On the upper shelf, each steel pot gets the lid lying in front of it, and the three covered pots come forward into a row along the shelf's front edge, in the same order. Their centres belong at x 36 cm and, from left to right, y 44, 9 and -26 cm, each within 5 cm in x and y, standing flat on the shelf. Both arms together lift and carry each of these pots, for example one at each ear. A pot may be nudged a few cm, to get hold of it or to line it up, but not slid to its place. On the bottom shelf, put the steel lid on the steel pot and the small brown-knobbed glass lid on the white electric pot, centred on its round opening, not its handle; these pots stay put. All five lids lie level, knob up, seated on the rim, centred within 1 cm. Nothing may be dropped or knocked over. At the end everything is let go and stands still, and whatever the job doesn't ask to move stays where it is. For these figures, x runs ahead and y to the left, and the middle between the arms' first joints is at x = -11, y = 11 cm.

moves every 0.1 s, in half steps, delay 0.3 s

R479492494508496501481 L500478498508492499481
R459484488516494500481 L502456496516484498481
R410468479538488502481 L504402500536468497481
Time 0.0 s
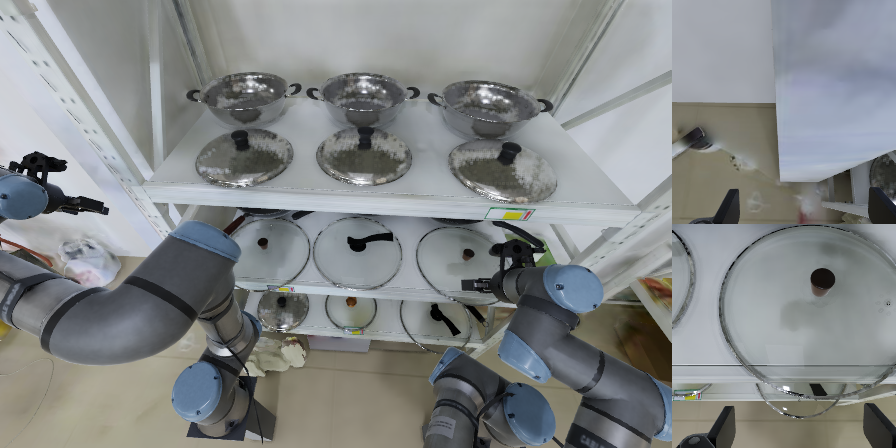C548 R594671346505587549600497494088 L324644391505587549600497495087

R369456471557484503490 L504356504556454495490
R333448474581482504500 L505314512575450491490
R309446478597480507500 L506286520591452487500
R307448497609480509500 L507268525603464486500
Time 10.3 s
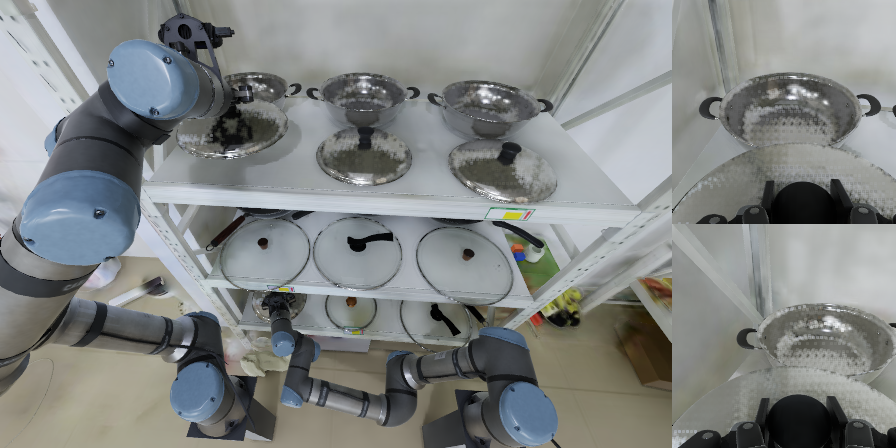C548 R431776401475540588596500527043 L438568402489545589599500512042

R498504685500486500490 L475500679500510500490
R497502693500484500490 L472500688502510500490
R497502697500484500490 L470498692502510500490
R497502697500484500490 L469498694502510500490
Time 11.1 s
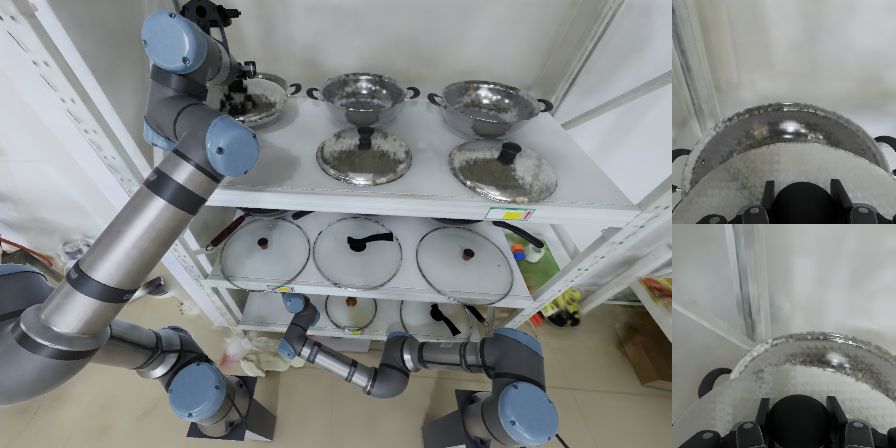C548 R429777439466541585593500537043 L434569439495546589600500506042

R502530606502492500490 L484530602
R503534568 L490534565
R504530538 L494530537
R504524520 L498524518
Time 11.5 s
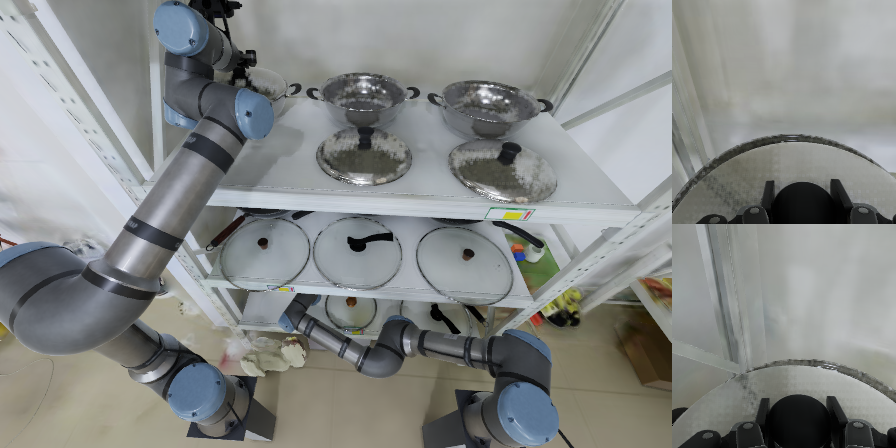C548 R429779460461541582590500543043 L431570460498546589600500502042

R503516510 L499520506
R503510506 L502512498
R502506504 L503508486500504502490
R502506504 L503506474
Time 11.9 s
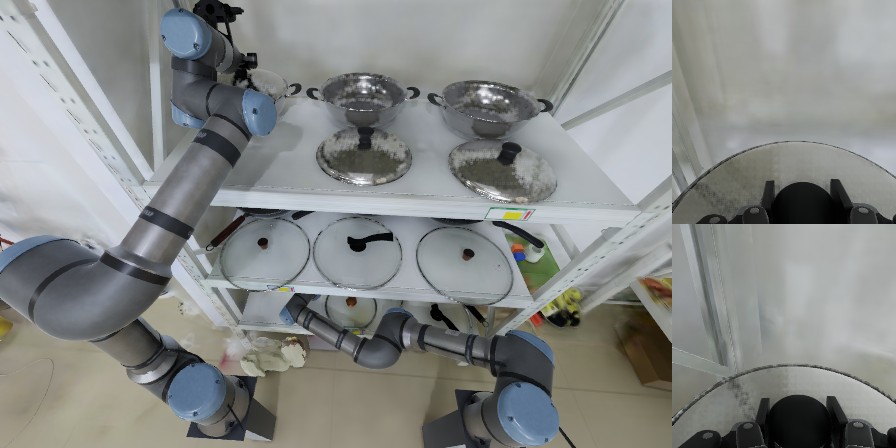C548 R429782466460541582590499544043 L430574465499546589600500501042

R504506502 L505506465500508502490
R504506502 L508506461500508500490
R504506502 L510504459500510500490
R504506502 L514504458498508500490
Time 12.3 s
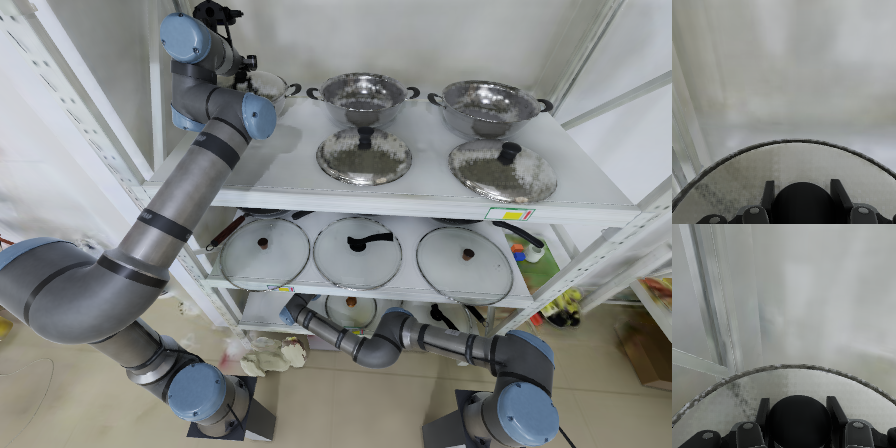C548 R429782467460540582590500544043 L430574464499545589600500500042

R504506502 L513504465498508500490
R504506502 L511504471498506500490
R504506502498500500525 L508504481498504500525
R502506502498500500525 L507504489500504500525
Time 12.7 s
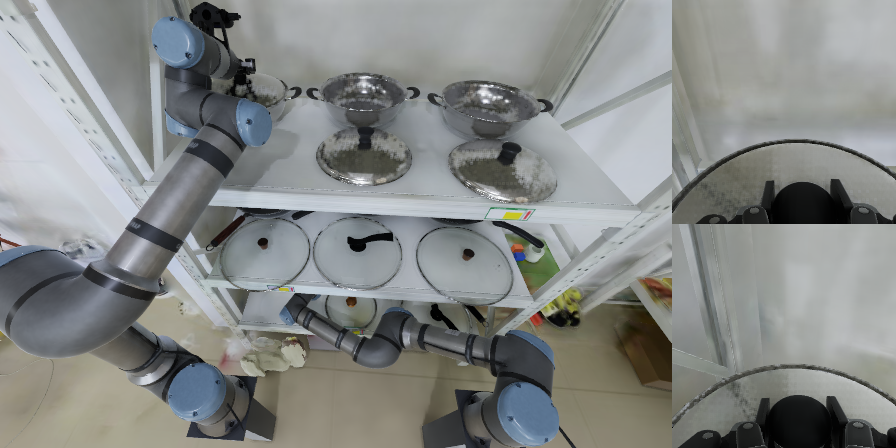C548 R429782467460540582590500544043 L431574460502545589600500498042

R502506500498500500525 L506504495500502500525
R502506500500500500525 L504504498500502500525
R500504500500500500521 L504504500500502500525
L502500500500500500510
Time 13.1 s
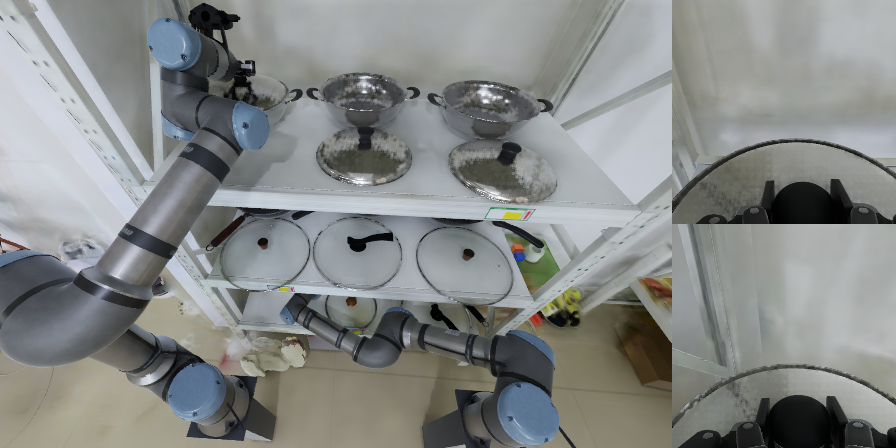C548 R429783467459540582590500544045 L432574456504545589600500496042

hold
hold
hold
R498496500
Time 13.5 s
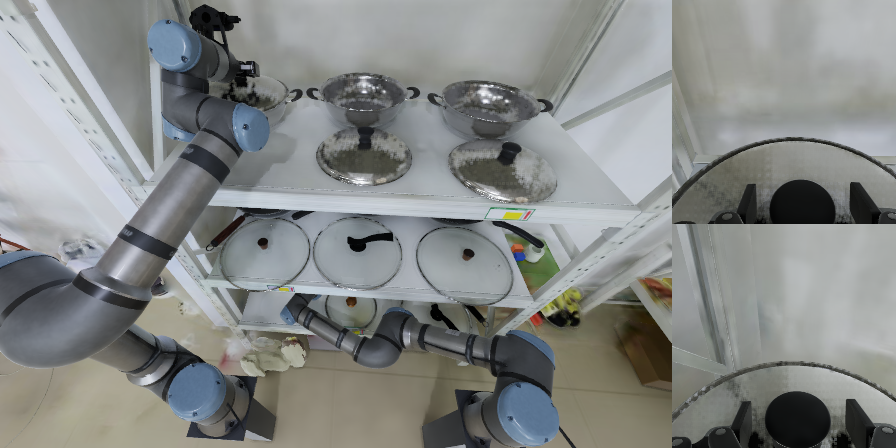C548 R429783467460541582590500544068 L432575456504545589600500495067

R498494500
R500494500
hold
hold
hold
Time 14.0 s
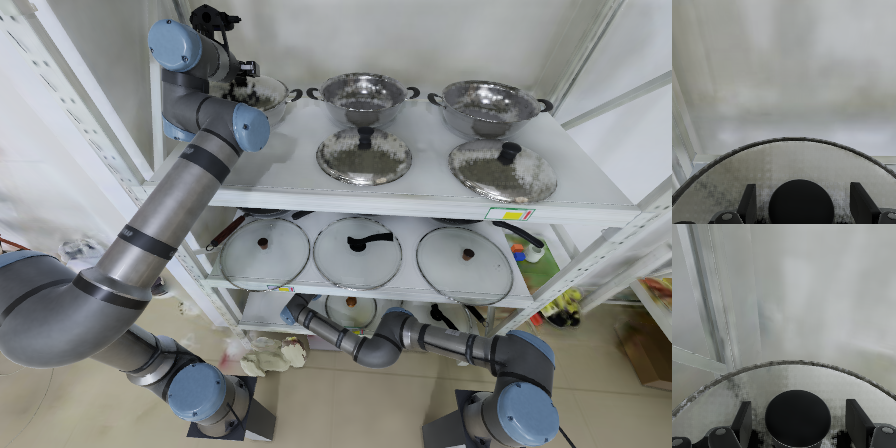C548 R429784467459541582590500544068 L432575456504545589600500495067

hold
R500504500
R500506498
R500506498
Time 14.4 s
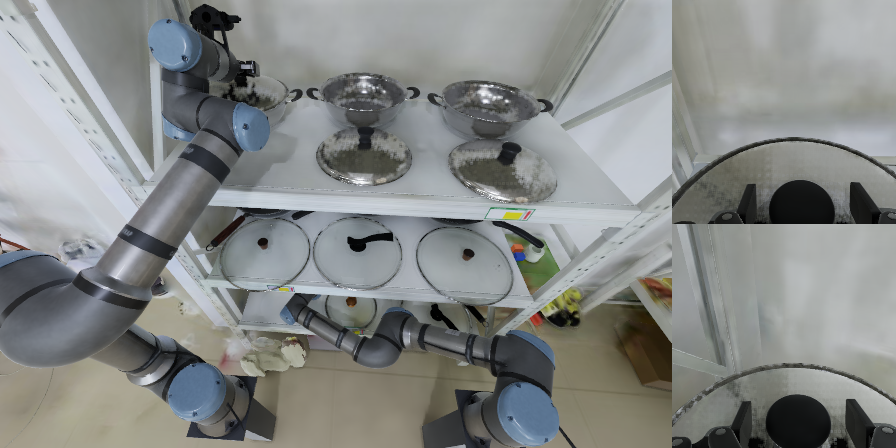C548 R429783467459540582590500544068 L432575456504545589600500495067

R500506498
R500506500
R500504500
hold
hold
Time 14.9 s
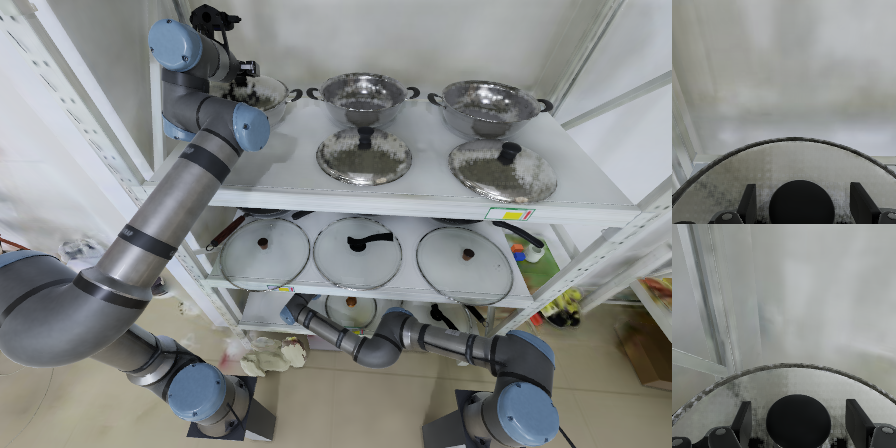C548 R429783467459541582590500544068 L432575456504545589600500495067

hold
R500496500
R500496500
hold
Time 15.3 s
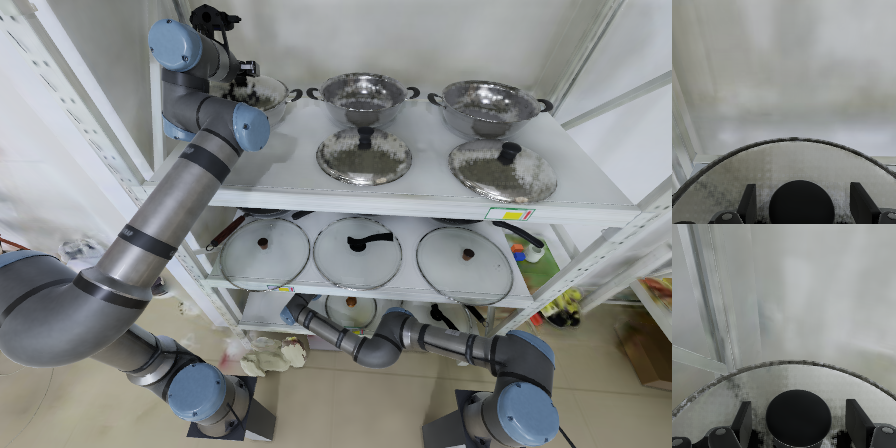C548 R429784467460541582590500544068 L432575456504545589600500495067

hold
hold
hold
hold
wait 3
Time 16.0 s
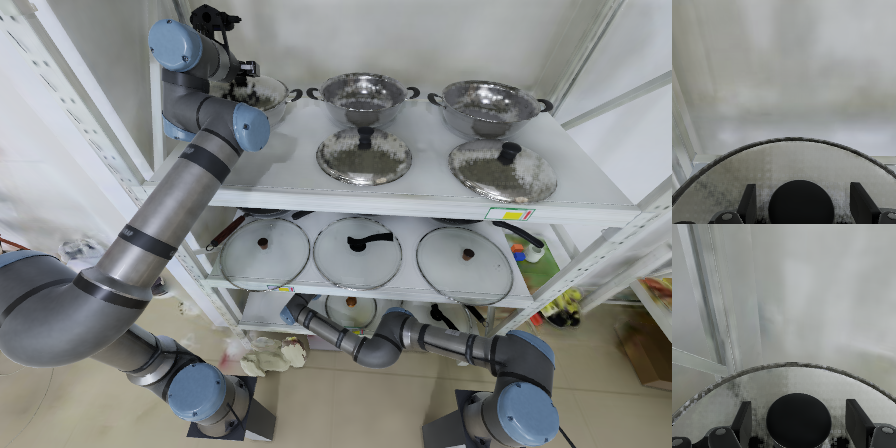C548 R429783467459541582590500544068 L432575456504545589600500495067

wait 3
R505488491505508508508 L498498482
R510476481510514515508 L499496464
R517444446518526538508 L496494420
R522414415526536558508 L495492382
R526390377532536579500 L505490347
R529376348535532595500 L515490326500502500500
R525374323535522607500 L547494323500504500500
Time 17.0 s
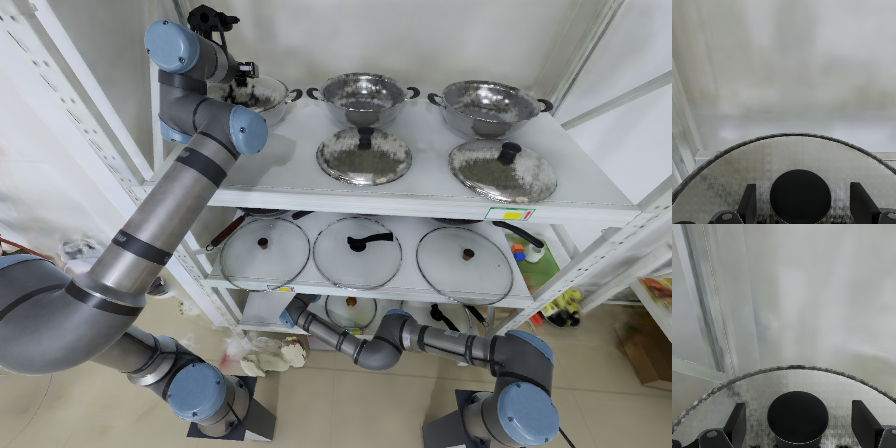C548 R430781465462535585592504540075 L432574452504545589600500495067

R521376307533512613500 L573498326500506500500
R493394326524506604500 L605504343500508500500
R465412349517504593500 L631508359500510500500
R437468414499512554500 L651510375500510500500
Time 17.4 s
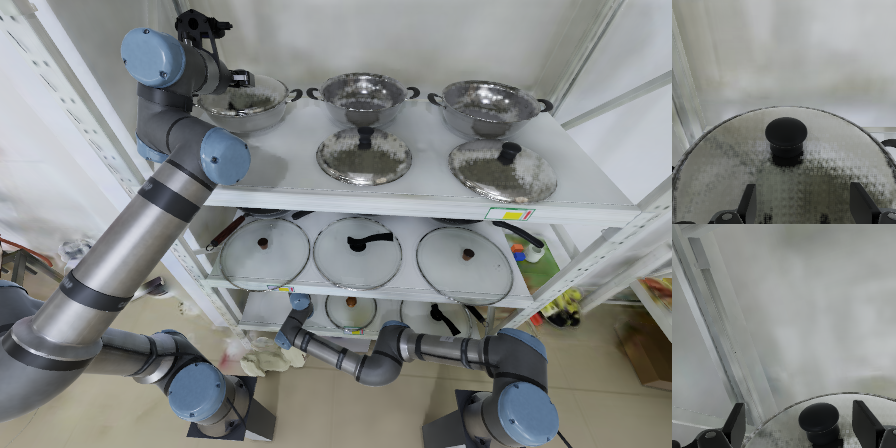C548 R432766448466509593590532530076 L434573433505545589600500494067

R413510472484518518500 L664512386500512500500
R416544504475520492500 L670512393500512500500
R423562518472520479500 L675512397500512500500
R441570512473518472500 L677512400502512500500
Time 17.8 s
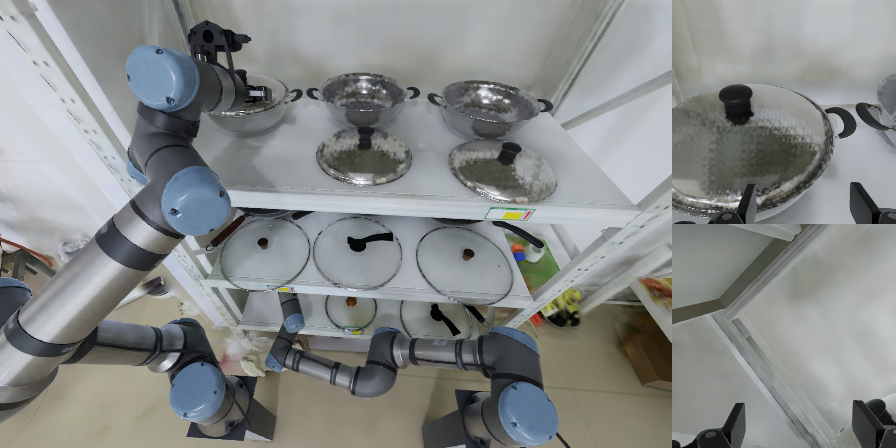C548 R429757430469490594573561531076 L449574415508546589600500491067

R454572504475516472500 L679510400502512500500
R473576487477514472500 L681510400502512500500
R485580473479512472500 L681512400502512500500
R505596443479512468500 L677510402500512500500
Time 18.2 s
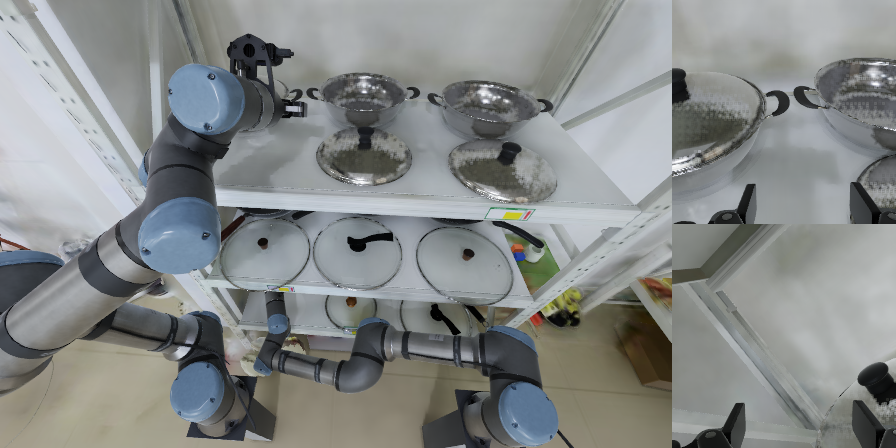C548 R420764431476502597579559518076 L470576403513546588599500486067

R520612420477512466500 L673510403500512500500
R552616390476512464500 L645508418500510500500
R580616370476512464500 L620508432500508500500
R613600356479512466500 L580506454
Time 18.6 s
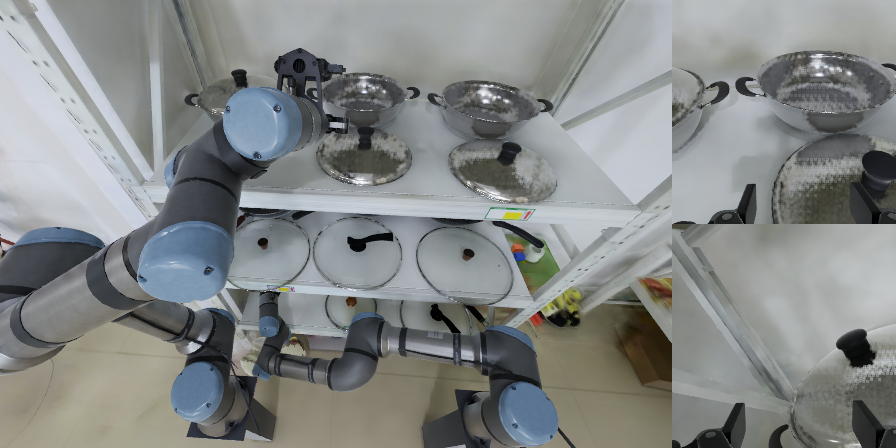C548 R417775429483514597586550508076 L492577391517546587598500481067

R640584350481512468500 L550504473
R664560351483510470500 L527502485
R683542356485510469500 L513500493
R698522366487512471500 L508498497
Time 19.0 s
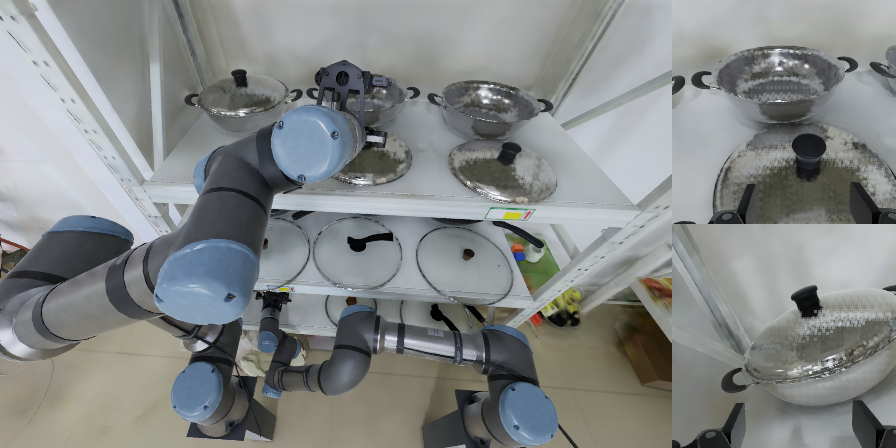C548 R424790414490526596593537499076 L507578383520546587597500477067

R709510375487514471500 L504498498
R711498393485522471500
R708492407481528472500
R684488432479536474500
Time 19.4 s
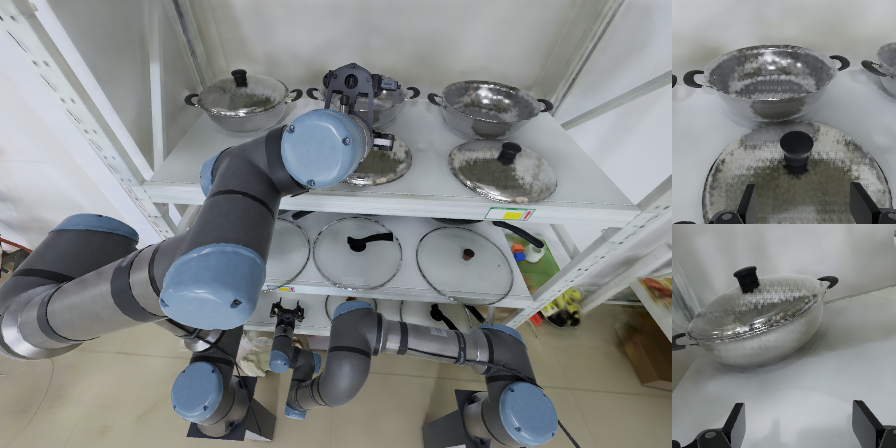C548 R445797397498533594597524493076 L509578381520546586597500477067

R662484450480544476500
R634480469484552477500
R613476481490558479500
R602470490498562480500
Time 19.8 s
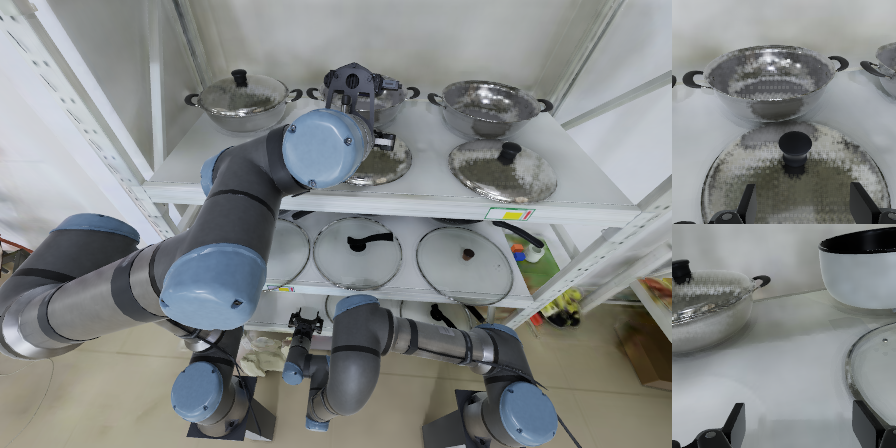C548 R468797385512540591598512482076 L509578381521546587597500477067

R594464497506564479500
R597464501516564478500
R599464502526562477500
R593474501530552479500
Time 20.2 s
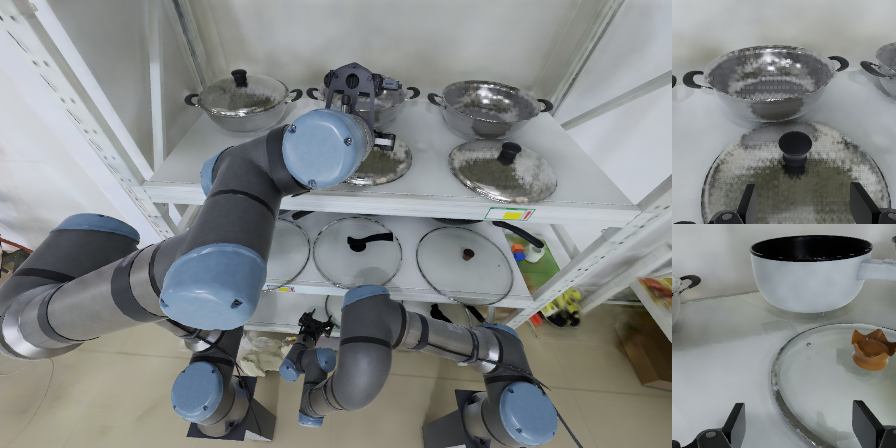C548 R483796382536542583592501460076 L509578381520546587597500477067

R585484502530540481500
R558490500523526486500
R538494500515516490500
R520496502510508495500
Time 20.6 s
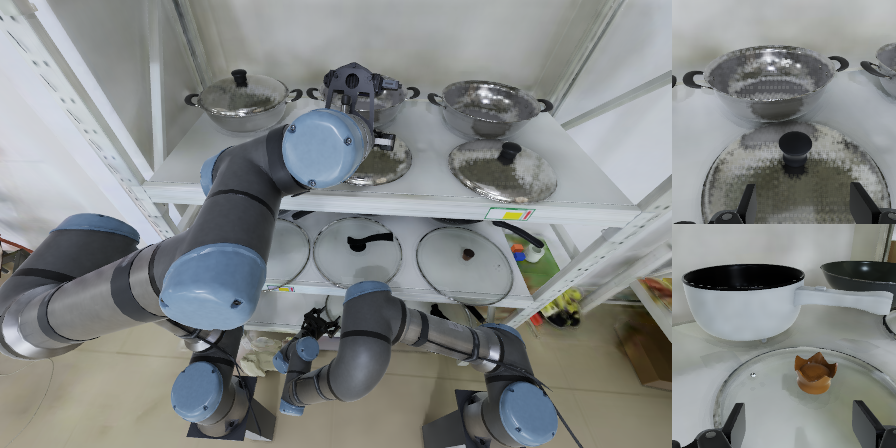C548 R494792382559532574579498438076 L509578381521546587597500477067

R510498501504504498500
R506498501
hold
hold
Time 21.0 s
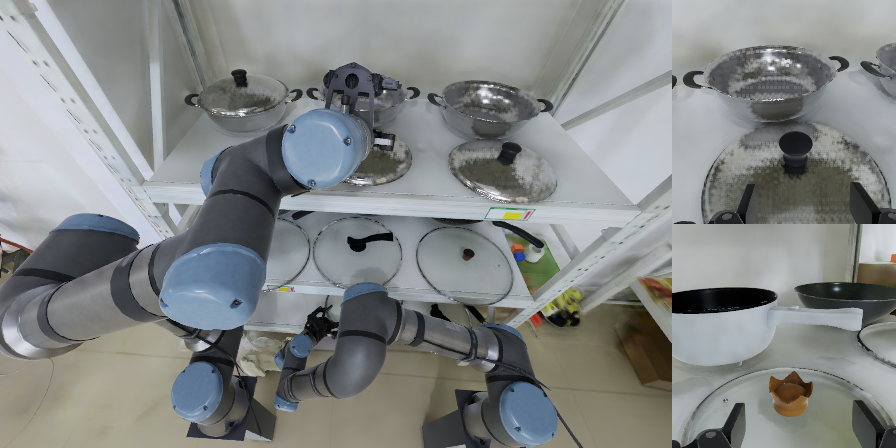C548 R500791382567523571573500432076 L509578381520546587597500477067

hold
hold
hold
hold
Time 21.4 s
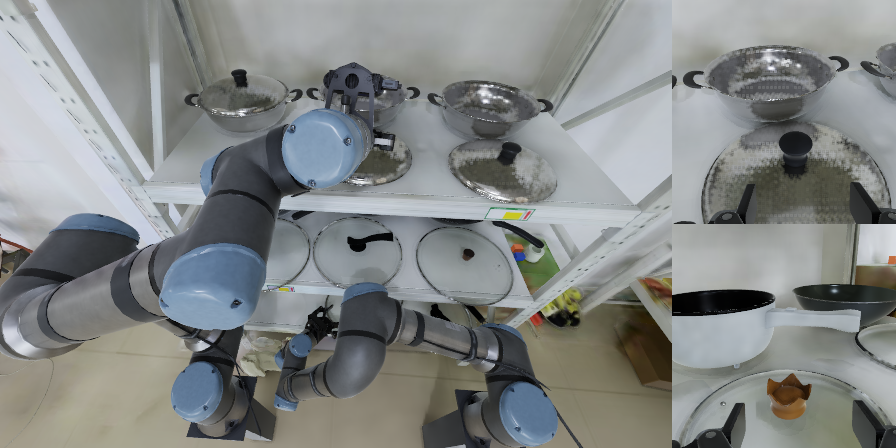C548 R500791382567522571573500431076 L509578381521546587597500477067

R505508510 L503508514
R512516517498500502500 L507516525
R530536539496500504500 L514538557
R548556560495500507500 L520556584
R564566578495500507500 L527568608
R575570589495500507500 L528572626
R577556587 L528560624
R574542581 L526546620
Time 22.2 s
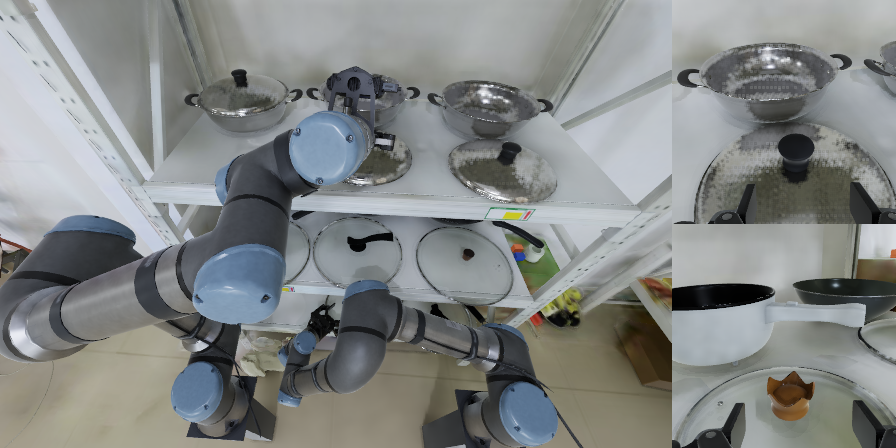C548 R503795386567524570572500431076 L510582387521546586597500477067

R561528564 L521530596
R549518551 L518520577
R531510533500500500460 L511512549502500500460
R520506520500500500460 L507504529502500500460
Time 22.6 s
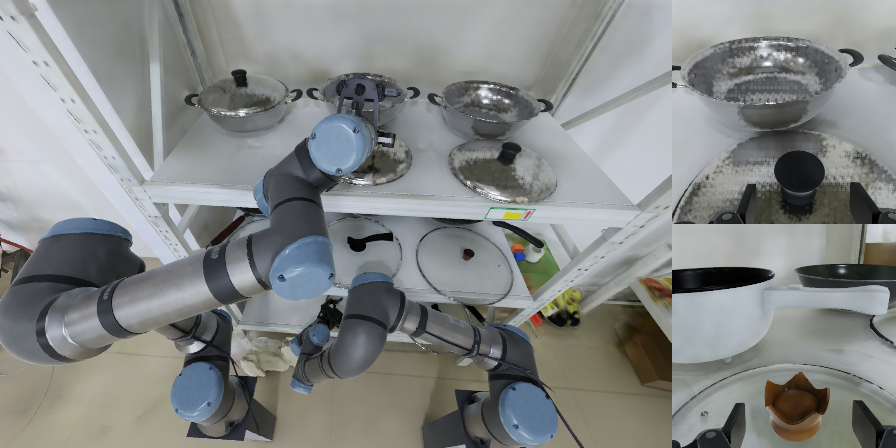C548 R512802397566527570572500431076 L514589401521546586597500477067

R511504511500500500460 L504502516502500500460
R507502505 L503500508
R502502502500500498460 L502500504500500500460
R502502500500500498460 L500500502500500500460
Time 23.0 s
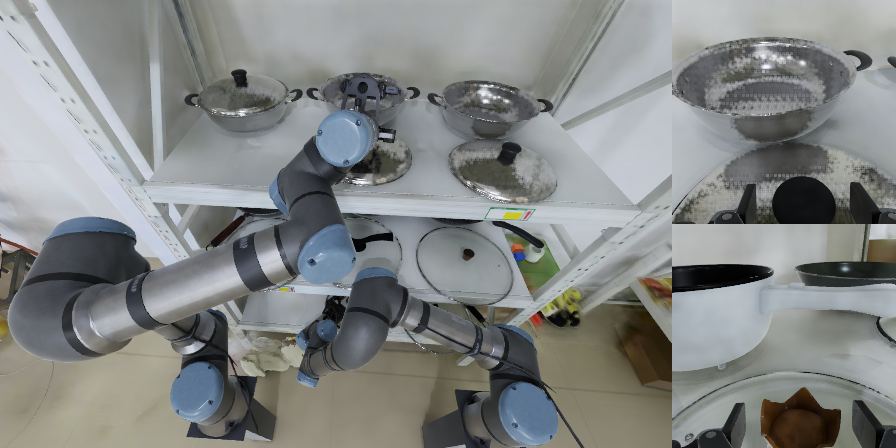C548 R516803401566528569572501431068 L515591408521546587597500477062

R502502500500500498460 L500500502500500500460
R500502500500500500460 L500500500500500500460
L500500500500500500460
hold
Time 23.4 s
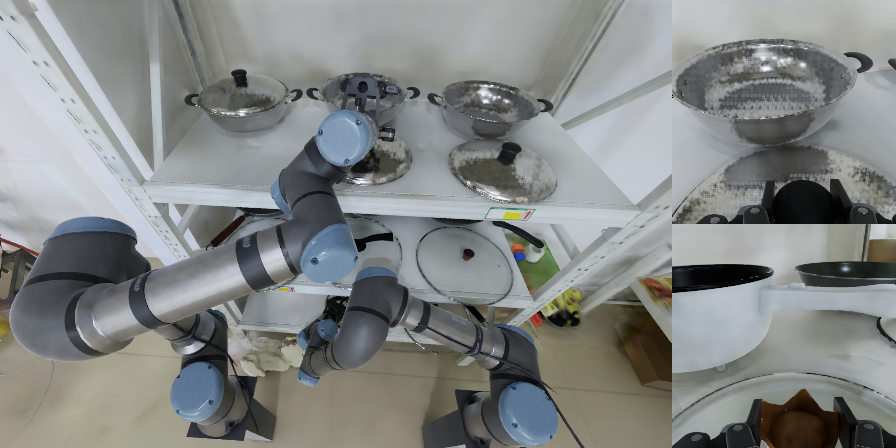C548 R517803402566528569572500431052 L516591409521545587597500477041

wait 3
R493490495500502498490 L499498492
R485478491500506498490 L500494484
R464470479501518494490 L499482466
R441464468505530491490 L497470448
R415456456509540489490 L496440438
R402452447513546487490 L494414434
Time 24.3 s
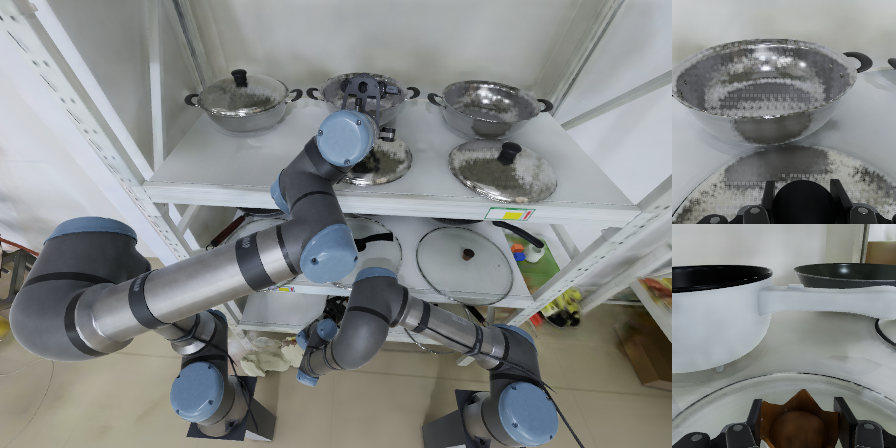C548 R517802402567527569571500430053 L516591408521545587597500477041

R388440445517548486490 L495388446
R378432444519548486490 L494370460
R369436454515540492490 L495380474
R362444465512532497490 L497398486
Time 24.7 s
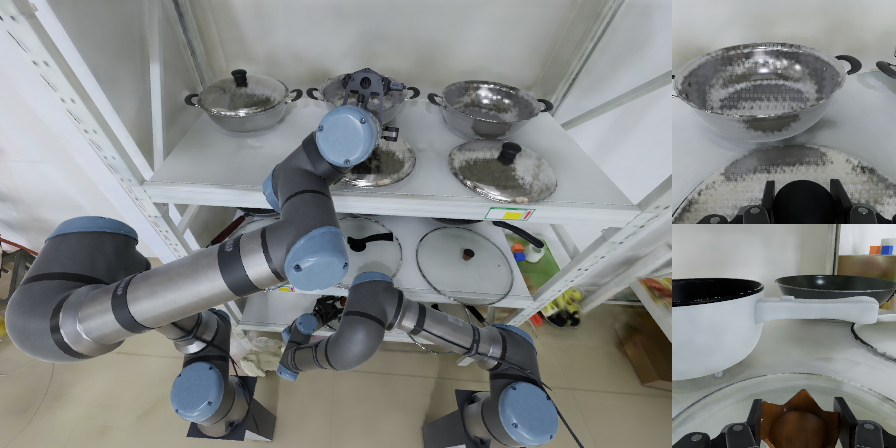C548 R508798397578522559560499420053 L516586402520546587597501477041

R360468489503518508490 L497430492
R360490510496506517490 L498456496
R370508527490496523490 L498474498
R381520538488488525490 L498486500
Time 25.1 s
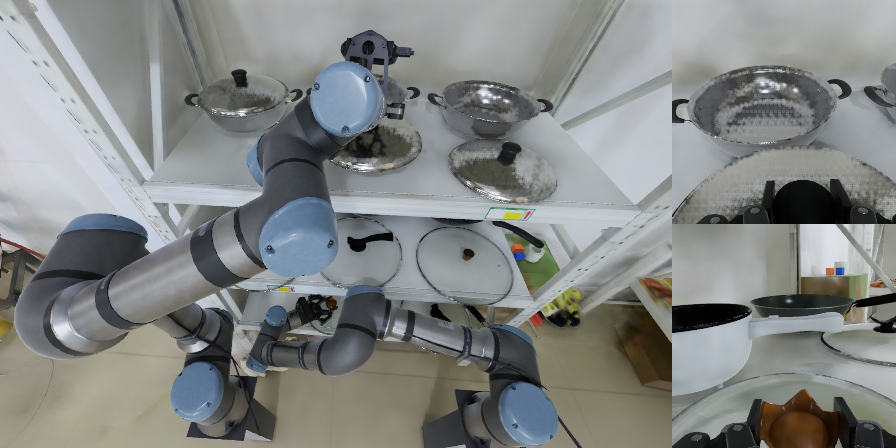C548 R492792392588516545545502411053 L515572398521545587597500477041

R394524546486482525490 L498492500
R403524552486478523490 L498496500
R418522562486470521490
R428520569486466519490
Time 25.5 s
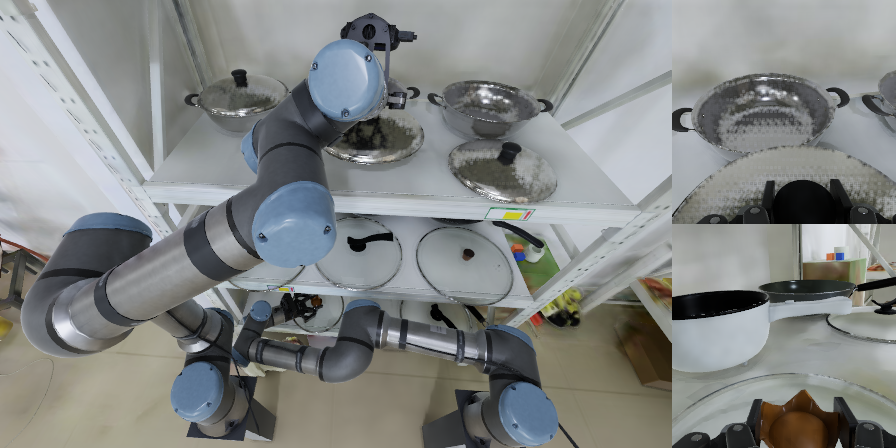C548 R476792395586524544545503411053 L515568397521545587597500477041

R467510578487460507490
R504500582486456499490
R561474566491458487490
R605452550494460478490
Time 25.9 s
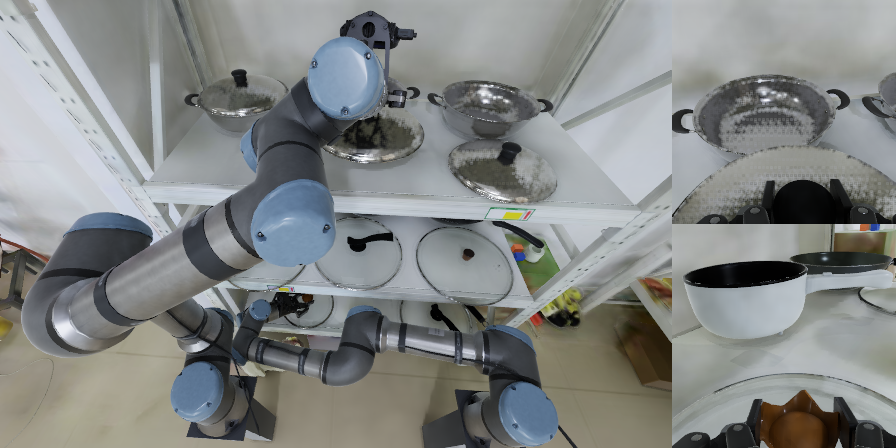C548 R466795402578535552554502416053 L515567397520545587597500477041

R633418525500464478490
R649392504504468482490
R643372484511472491490
R634358471514474499490
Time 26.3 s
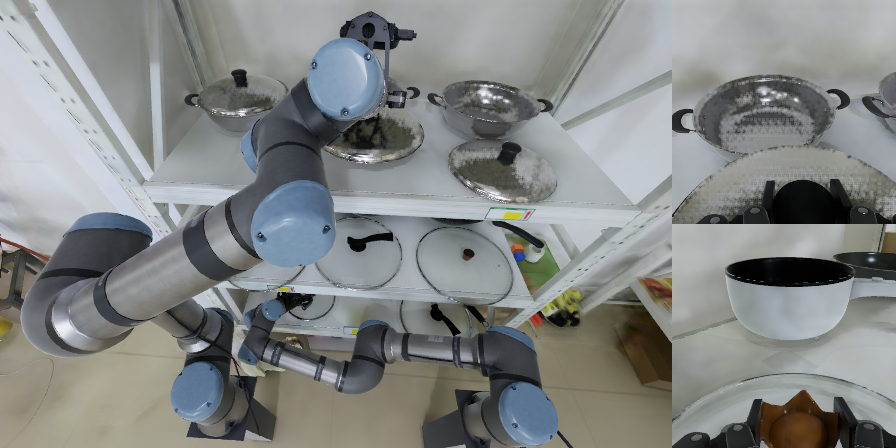C548 R470794410570535563568496427053 L515567397521545587597500477041

R607372467515478505490
R581390468513482509490
R552424477509488507490
R530452483507492505490
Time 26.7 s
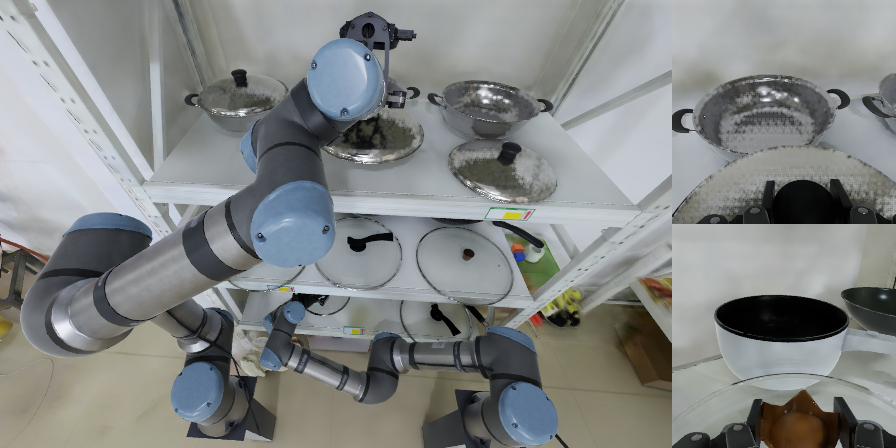C548 R487780410563529572576495435053 L515567397521545587597500477041

R515474490504496504490
R505486493
R500494496
R498496498
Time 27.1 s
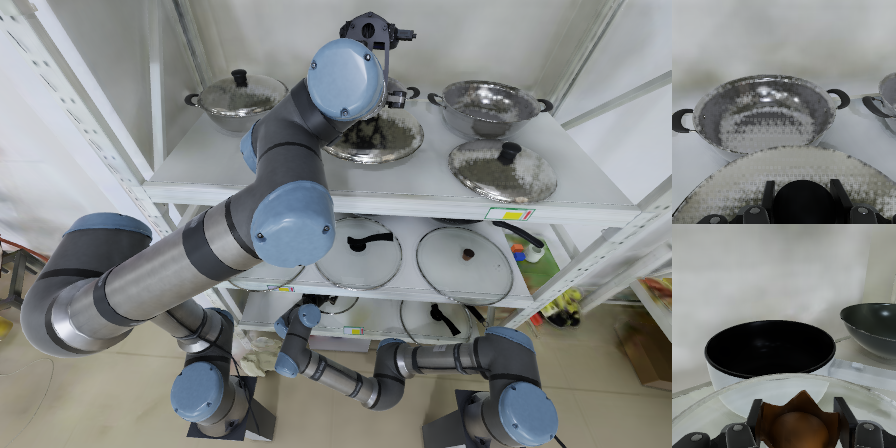C548 R495769407558528576580499440053 L515567397521545587597500477041

R496498498
hold
hold
hold
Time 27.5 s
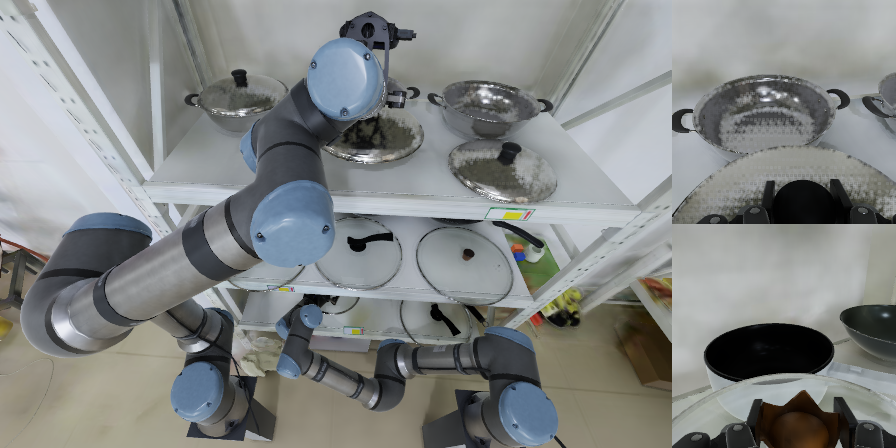C548 R496768406558527577580500440053 L515567397521545587597500477041

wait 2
R505500512500494500490 L501500514500502500490
R510500523500490500490 L503500528
R524498556500478500490 L504498562500506500490
R536500585500468500490 L505498590500508500490
R543498616500468500490 L506498620500512500490
R548496640500470500490 L506498642500514500490
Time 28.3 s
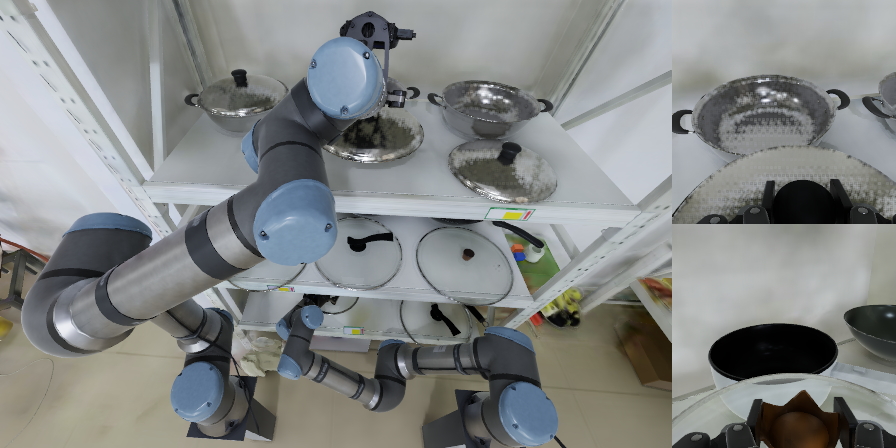C548 R495768407556527578581501442053 L515568399521545587597500476041

R549492654502484498490 L507498656500516500490
R550490662502496498490 L506498666502516500490
R560490663502508498490 L507498670502516500490
R568494662500518498490 L507498672502516500490
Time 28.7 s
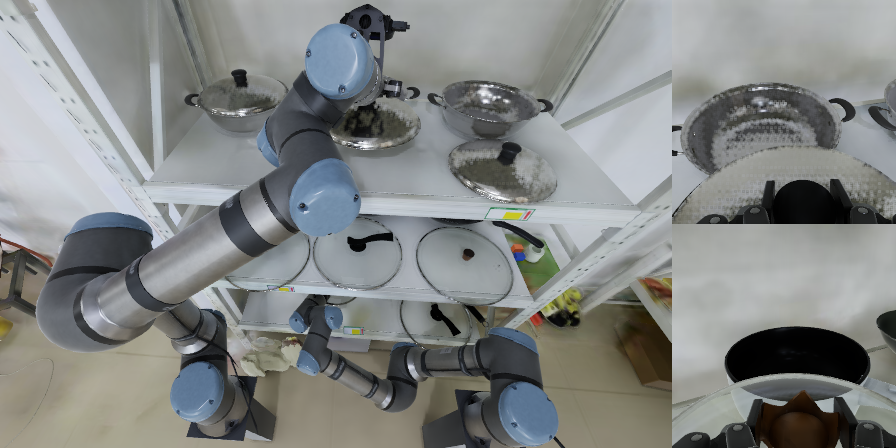C548 R499769420545528585588500453053 L516568411524546585596500472041

R583494655500524500490 L505498674502516500490
R597494645500528500490 L505498674502516500490
R609496630500528500490 L504500666500516500490
R614496616500528500490 L506504660500514500490
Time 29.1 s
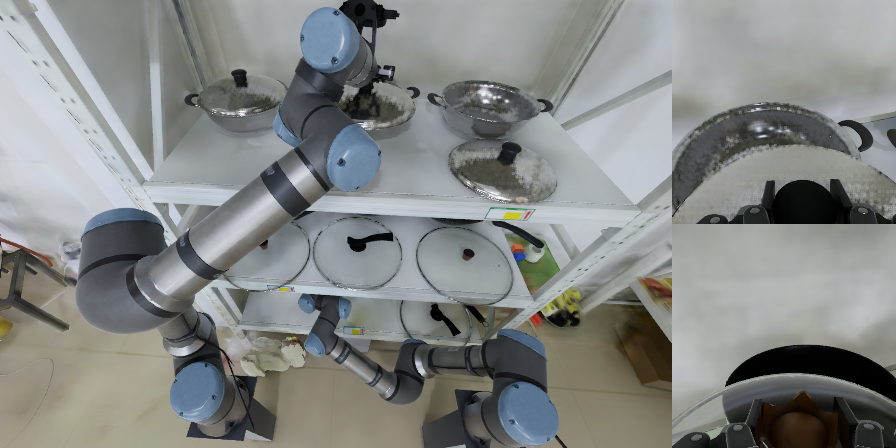C548 R505768439546528584588500452053 L517568431530546584594500466041

R608504596500526500490 L505514634500512500490
R598512581500524500490 L503522610500510498490
R572522555500516500490 L501528574500506500490
R548530536500512500490 L500530546
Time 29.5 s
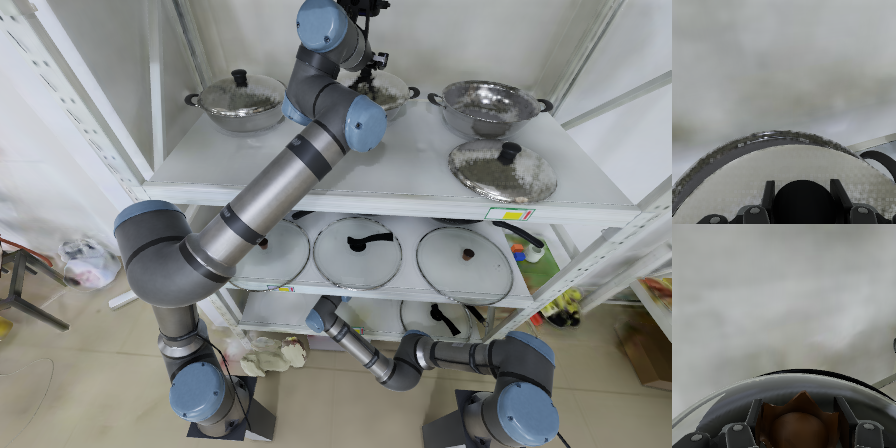C548 R517768455556528578582500442053 L518568451535546582592501460041

R528530519500506500490 L500526524
R515526511 L499522512
R509518505 L501518506
R506514503 L500512502
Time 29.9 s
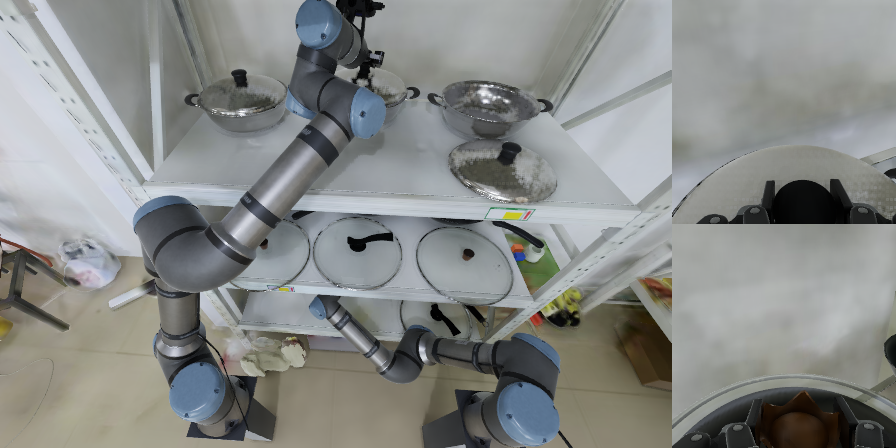C548 R526770462561528574577500436053 L518571462538546580590500457041

R506510501500500500522 L498504500502500498526
R504506502500500500522 L498502500500500498526
R504504502500500500522 L498502500500500500526
R504504502500500500522 L498502500500500500526
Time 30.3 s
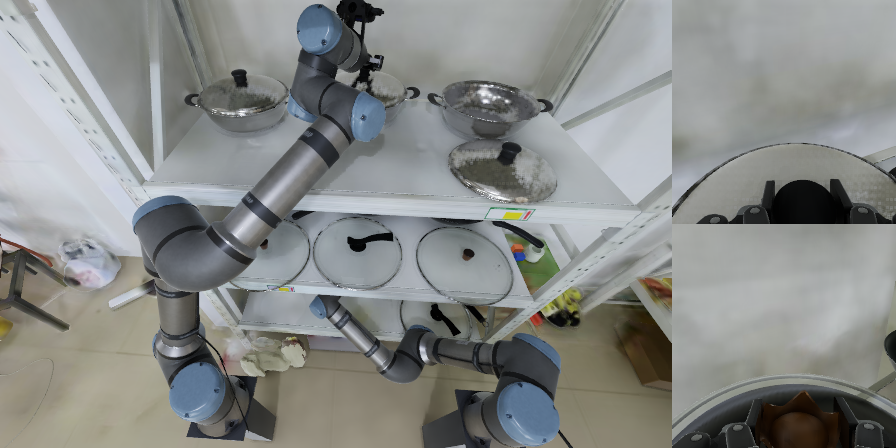C548 R527772463562528574576500436053 L519573463538546580590501457041

R504504500500500500518 L498502500500500500526
R504504500 L500500500500500500510
hold
hold
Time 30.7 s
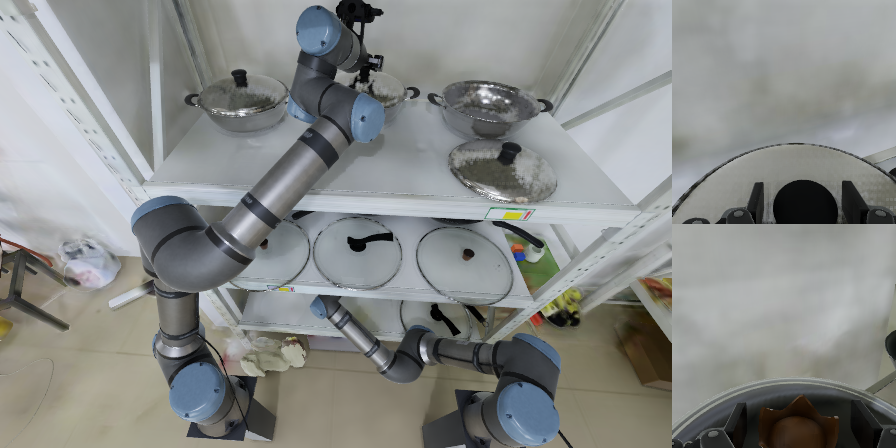C548 R527773463562528574577500436074 L519573463538545581590500457057

hold
hold
hold
hold
